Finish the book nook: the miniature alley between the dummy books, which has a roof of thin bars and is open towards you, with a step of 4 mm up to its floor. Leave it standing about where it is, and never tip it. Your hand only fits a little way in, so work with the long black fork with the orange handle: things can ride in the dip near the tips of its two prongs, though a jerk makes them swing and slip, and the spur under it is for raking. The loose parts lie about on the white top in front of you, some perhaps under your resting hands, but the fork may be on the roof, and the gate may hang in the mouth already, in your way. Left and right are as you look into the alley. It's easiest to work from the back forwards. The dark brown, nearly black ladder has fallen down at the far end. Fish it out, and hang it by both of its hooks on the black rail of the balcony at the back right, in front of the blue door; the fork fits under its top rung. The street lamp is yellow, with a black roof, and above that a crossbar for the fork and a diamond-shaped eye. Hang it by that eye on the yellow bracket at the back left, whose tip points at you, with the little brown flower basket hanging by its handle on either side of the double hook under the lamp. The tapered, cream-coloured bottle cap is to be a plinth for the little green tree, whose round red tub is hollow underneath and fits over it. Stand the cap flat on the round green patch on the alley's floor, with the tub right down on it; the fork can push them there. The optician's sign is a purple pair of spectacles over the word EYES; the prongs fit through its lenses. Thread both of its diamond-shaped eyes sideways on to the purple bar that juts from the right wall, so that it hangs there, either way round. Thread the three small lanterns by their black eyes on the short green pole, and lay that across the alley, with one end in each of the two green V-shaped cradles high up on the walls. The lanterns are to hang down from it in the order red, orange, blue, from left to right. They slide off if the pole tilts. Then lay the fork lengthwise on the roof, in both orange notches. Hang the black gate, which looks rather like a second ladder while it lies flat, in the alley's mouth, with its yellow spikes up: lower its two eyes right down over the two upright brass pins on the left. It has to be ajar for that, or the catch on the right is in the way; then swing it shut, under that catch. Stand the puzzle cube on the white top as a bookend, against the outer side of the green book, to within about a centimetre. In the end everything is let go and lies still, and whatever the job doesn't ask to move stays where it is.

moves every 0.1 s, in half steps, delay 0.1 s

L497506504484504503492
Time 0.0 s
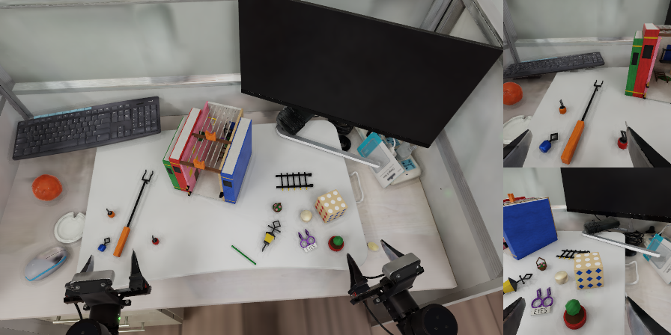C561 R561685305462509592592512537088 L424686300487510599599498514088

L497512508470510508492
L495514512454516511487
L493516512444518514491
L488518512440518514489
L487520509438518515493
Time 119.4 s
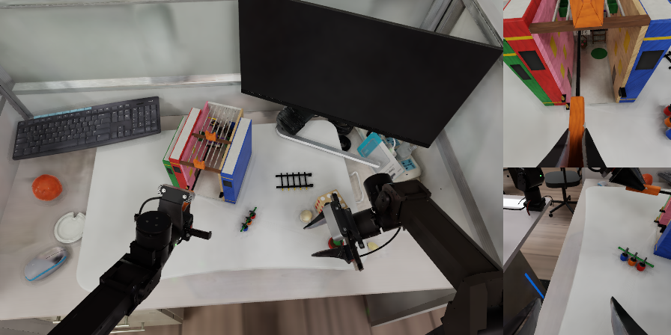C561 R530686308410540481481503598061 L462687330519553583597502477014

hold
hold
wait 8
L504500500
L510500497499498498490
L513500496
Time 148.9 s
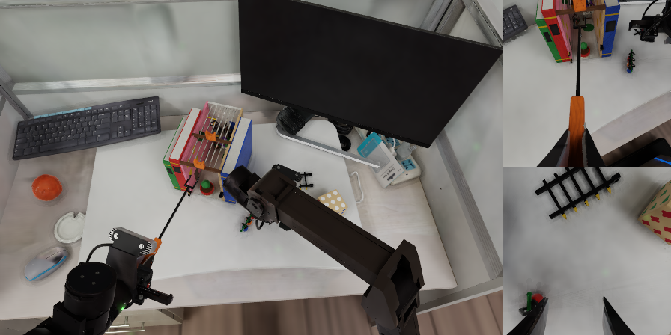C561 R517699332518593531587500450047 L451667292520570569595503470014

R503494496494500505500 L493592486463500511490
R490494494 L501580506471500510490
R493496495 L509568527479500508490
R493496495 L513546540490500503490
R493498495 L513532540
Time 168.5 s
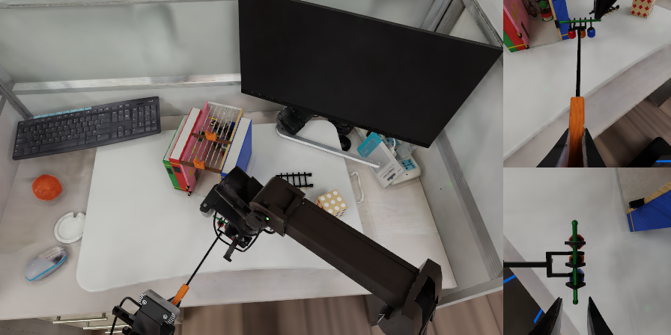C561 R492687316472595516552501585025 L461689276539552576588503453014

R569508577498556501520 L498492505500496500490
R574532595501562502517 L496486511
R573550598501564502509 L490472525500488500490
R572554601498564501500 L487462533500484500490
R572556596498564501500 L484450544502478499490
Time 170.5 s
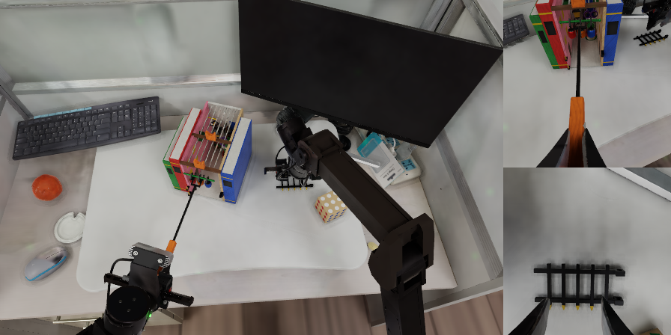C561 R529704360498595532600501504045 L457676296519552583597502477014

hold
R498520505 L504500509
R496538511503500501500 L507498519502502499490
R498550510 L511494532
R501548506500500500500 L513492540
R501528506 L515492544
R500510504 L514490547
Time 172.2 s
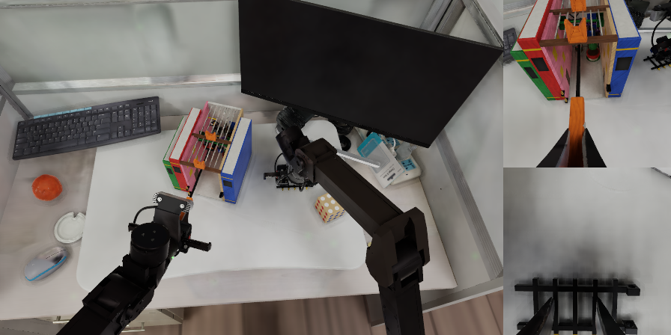C561 R529712361499595532600500503037 L463677322518552583597503477014

L505500515
L504506509
L504512503
L503518501
L500514496
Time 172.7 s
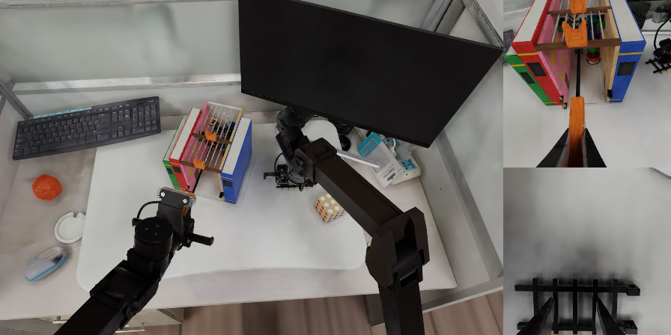C561 R529712361499595532600500503037 L464679325518551584597502477014

L498508492
L498508487
L498508487
L497506486498500501490
L498504483
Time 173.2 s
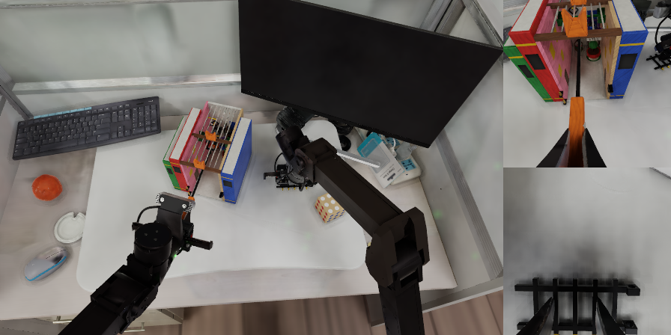C561 R529712361499595532600500503037 L463681323519551584597502477014

L497504479
L495504480
L489506470
L486510458494498501490
L478518428496498500490
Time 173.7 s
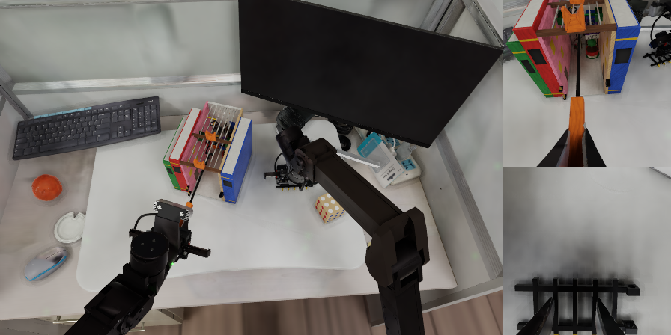C561 R529712361499595532600500503037 L462680317519550584597503477014

L473526404498496501490
L466536394500494500490
L459542395500492500490
L470534421502496499490
L484522445503500501490
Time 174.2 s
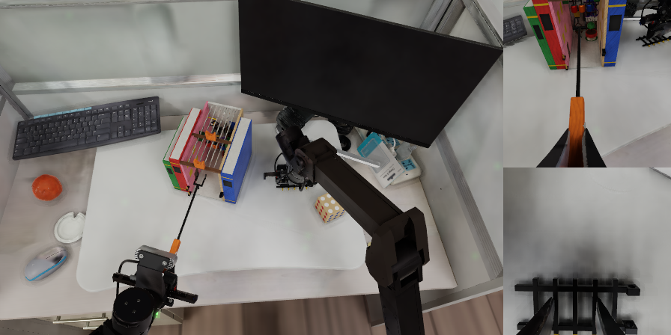C561 R529712361499595532600500503037 L456685295520546587597501477014

L493514472
L493512490
L494510496
L495508498
L495508498
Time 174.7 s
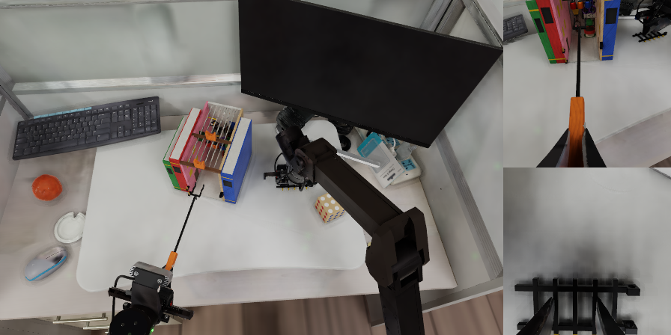C561 R529712361499595532600500503037 L456686292520544587597501477014

L496508497
L498506496
L497504499
hold
hold
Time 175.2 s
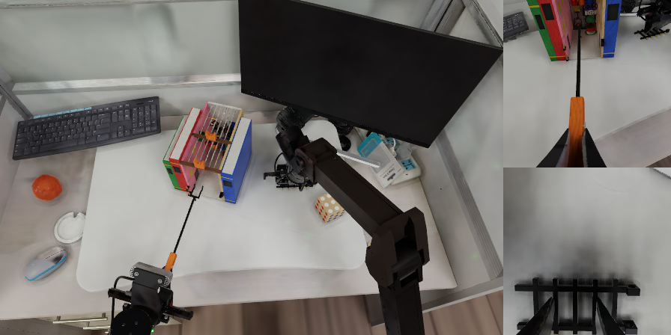C561 R529712361499595532600500503037 L455687292519545587597502478014

hold
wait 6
R500484496 L498482496498500501490
R500468491497498499490 L496462493495500503490
R481458461499478498490 L495414489493498504490
R460452433504460498490 L491382487491496504490
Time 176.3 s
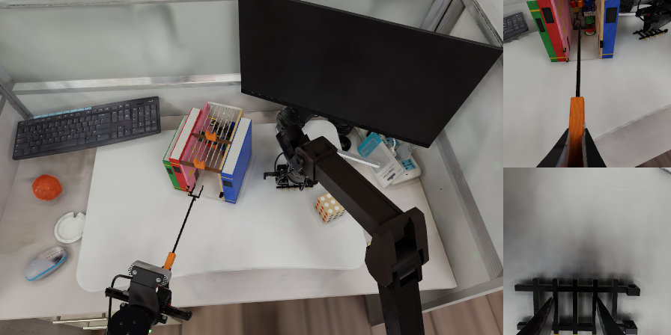C561 R528712359498596529600501505037 L455681291520548586597503476014

R441456411507444501490 L497374508493498504490
R435466409510438502490 L507388528496502504490
R441478413510438502490 L526434581501506502490
R444480418507438501490 L540468623506508499490
R447478428508438503490 L545490645506506499490
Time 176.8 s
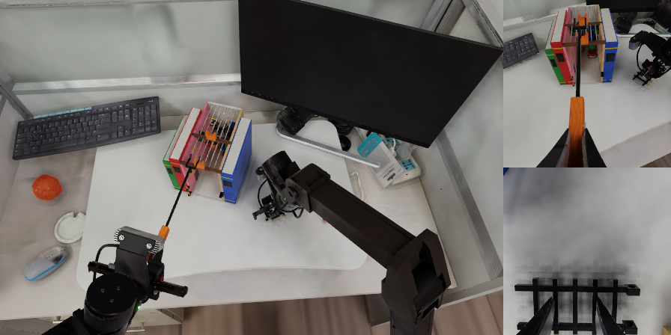C561 R516709338486596525588501547037 L457658300518552584597503477014

R451480433508438503490 L546482647509504496490
R456480442507438501490 L539482642509500496490
R456480448505438502490 L536486636507500496490
R459482458505438502490 L526508594507502496490
R463484460505438502490 L516528555507502496490
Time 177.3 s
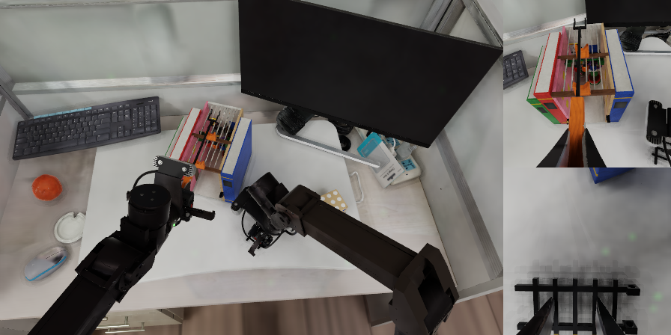C561 R504709322474595515553501585037 L467662335518552583597502477014

R465484470504434500490 L507530519
R466486477504430500490 L503528505502500499490
R474488488503450501490 L501510502
R479486499501470502490
R488484504501486502490
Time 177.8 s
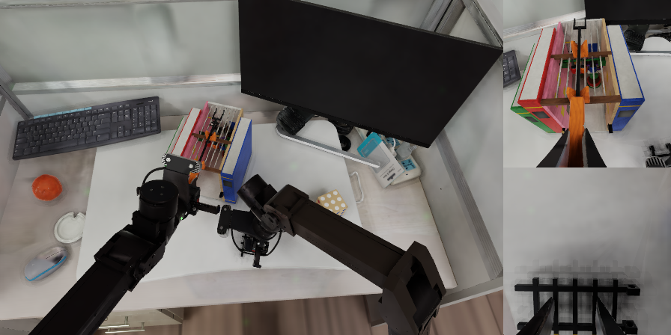C561 R498709317470595504516501599037 L467667337519551584597502477014

R496486500501494502490
R499486498 L500498500500500500521
R498486501 L500498500500500500521
R498486501 L500498500500500500517
R498484501
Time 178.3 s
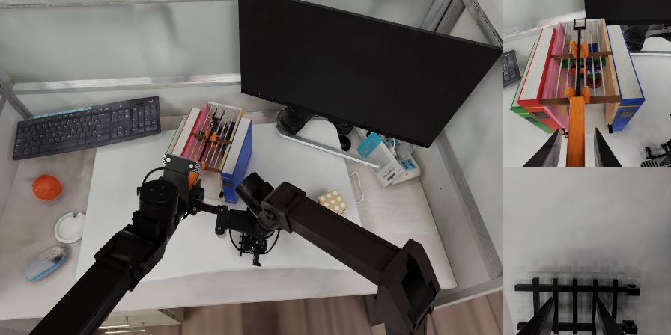C561 R497709318469595502512502599037 L467668337519551584597502477033

R498488501
R500490500
R500492500
R500494500 L495482485
L491466469496500502500
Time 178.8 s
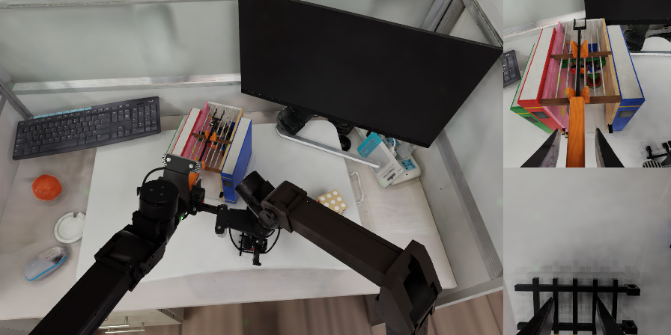C561 R497707318469595503512501599037 L467667337519552584597502477033

L492444466500500500500
L494436470
L495464480
L496488491
L496506497
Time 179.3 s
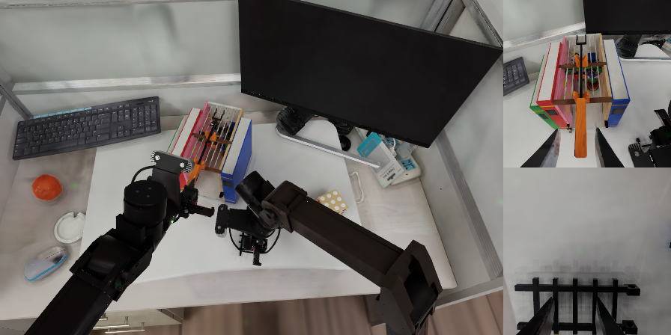C561 R497707318469595503512501599036 L466656331519551584597502476033

hold
hold
hold
R498508501501500502490
R497518504502500504490
R499526503
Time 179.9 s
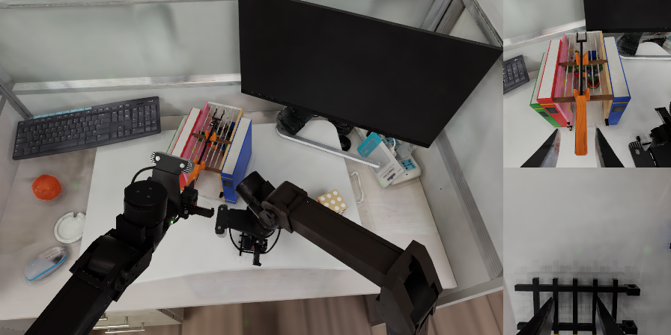C561 R497708318468595503512501599036 L466656331519551584597502477033

R503528501
R502518499
R500508500
R498502501500502500514
R498502501500502500511
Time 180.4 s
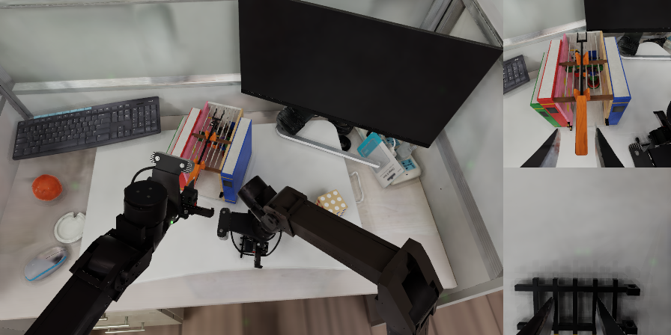C561 R497712317467594503512501599038 L466656331519551584597502477033

R498502501500500500507
hold
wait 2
R504482498 L507502483
R507464496 L517502467500498500500
R534444492505514506500 L533510446496506506512
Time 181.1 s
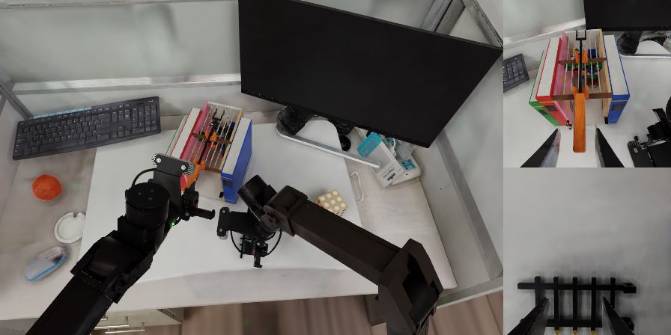C561 R497710318467594503512500599047 L467657329519552583597502477033

R556434490510528515500 L543518434491512513512
R581442489519544524500 L544538449485528528507
R594456487523552529500 L538552472478542537500
R605464482526554530500 L535556489476548541500
R606462484526554530500 L536554491475548539500
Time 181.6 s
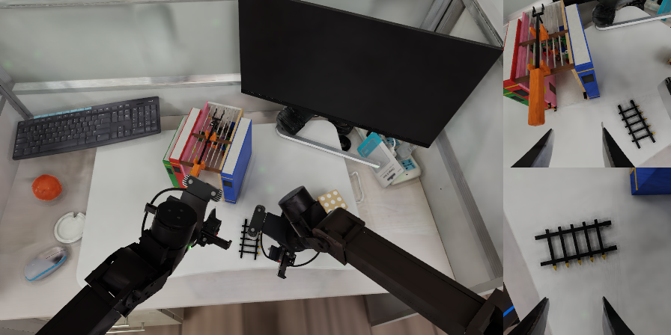C561 R517697312456585528542492591047 L477666319524567570587517454045

R609462482523552529500 L531554491476546537500
R613464480523552529500 L530552492476546537500
R614466477523552529500 L530552492476546537500
R613468476522552527500 L529552490474546537500
R610468475522550527500 L530554488474546537500
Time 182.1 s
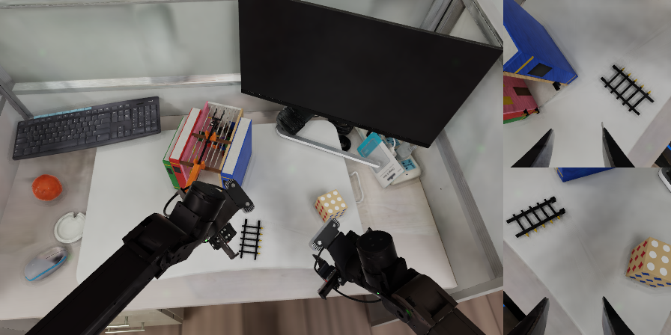C561 R543687305455565561575491565047 L484679318521586547560527424045

R614470473521550525500 L530552488473546536500
R604474471519544524500 L528552489473546536500
R591476468516536523500 L527552487473546536500
R572482478513530518500 L527552487471544537500
R556486488511526513500 L525550488474544537500
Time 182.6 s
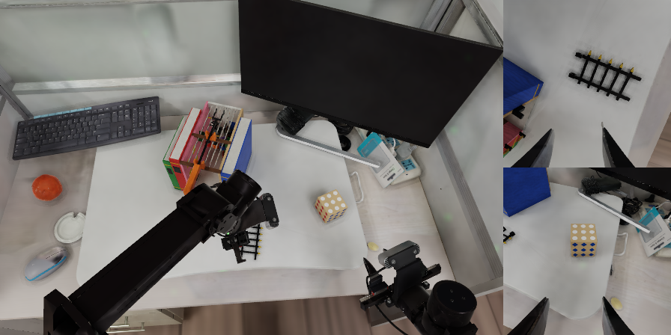C561 R566680299470545584594498535047 L490690317508597525527522406045

R530496497504514504500 L520548486472546538500
R511500499 L516548483471548541500
R500504500 L517540489476534532500
L518534496483522524500
L510514497490510512500
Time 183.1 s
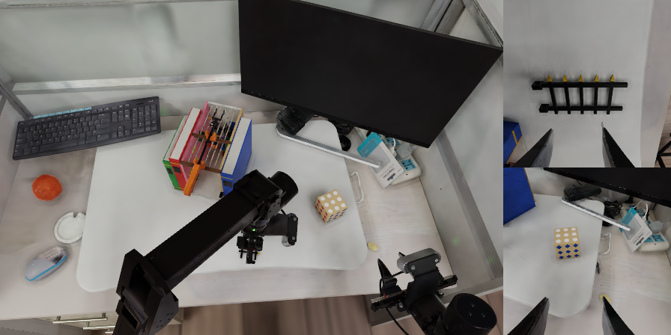C561 R571678298475541588596501527047 L498703317485599506492504400045

R504502503 L499502494496506504500
R504502503 L494494492
L495494494
L496492496
L498492496
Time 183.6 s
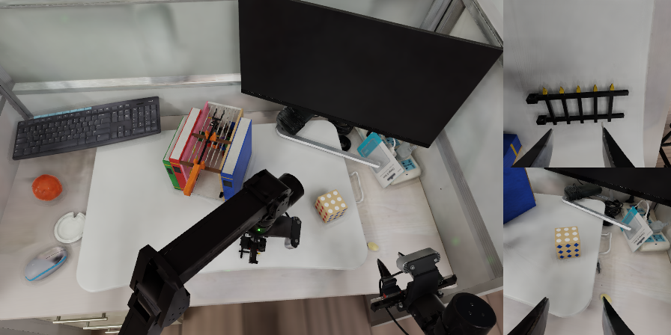C561 R571678298475542587596501527047 L498704317483598504490503401045

L498494496
L498498496
L499498498
hold
hold
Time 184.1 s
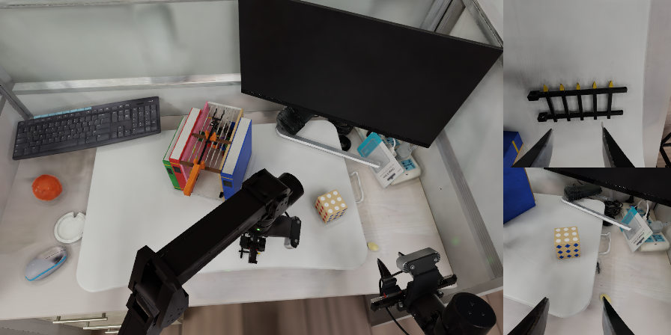C561 R571678298475541588596501527047 L497703317483598504489503401045

hold
L504518503
L507538505502498499500
L504550503
L500554500498498501500
L500534500
L502516504
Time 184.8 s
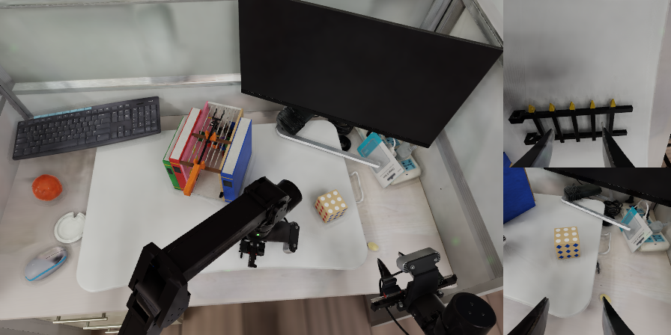C561 R571678298475541588596501527047 L497711316483598504489502401045

L501510502500500500480
L501508502500500500480
L501508502500498500488
L501508502500498500490
L501508502500500500490
L503506501500500500490
L499486498
L498466496498498501490
L492446493505486488490
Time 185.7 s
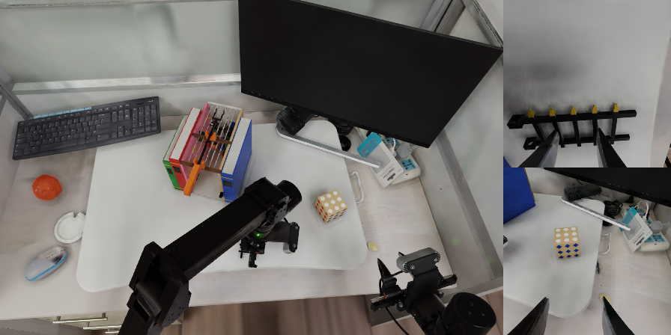C561 R571678298475541588596501527047 L497711316483598504490502401036

L484436486513472476490
L479452488522462463490
L479472495527458455490
L477488498525458452490
L479488503527458451490
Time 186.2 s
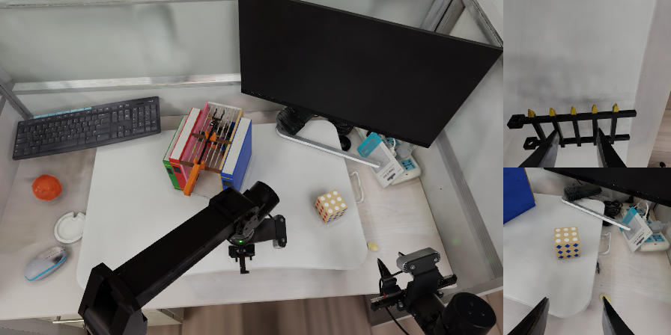C561 R571678298475541588596501527047 L491703312502599514515513402036

L478482509528460448490
L478480513528462448490
L476478519528464448490
L475478521529466450490
L473474527532468447490
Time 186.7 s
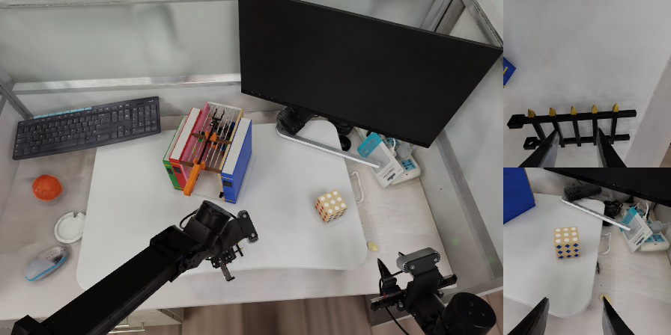C561 R571678298475541588596501527047 L482703312530587540553519417036

L472470529533470446490
L473466536535472445490
L474466537536474447490
L473464540538478450490
L474464542539482452490
